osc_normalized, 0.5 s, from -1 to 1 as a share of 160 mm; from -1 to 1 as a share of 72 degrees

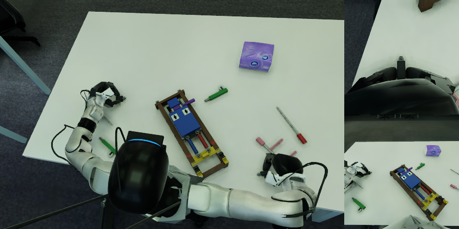R 150 -313 17, -14 49 -86, 97 26 -1, 11, tips -27 77 126, -26 96 121, -56 44 53. L 366 294 12, 19 -56 -81, 95 30 1, 23, tips 23 68 122, 28 102 123, 53 40 49. Camera -98 -164 902, 42 21 -88, 20 -97 -14

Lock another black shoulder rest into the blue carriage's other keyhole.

[0.212, 0.285, 0.272, -0.042, -0.220, 0.185, 1.00, 0.000, 0.000, 0.000, 0.000, 0.000, 0.000, 0.000, 0.000, 0.000, 0.000, 0.000, 0.000, 0.000, 0.000, 0.000, 1.00, 0.000, 0.000, 0.000, 0.000, 0.000, 0.000, 0.000, 0.000, 0.000]
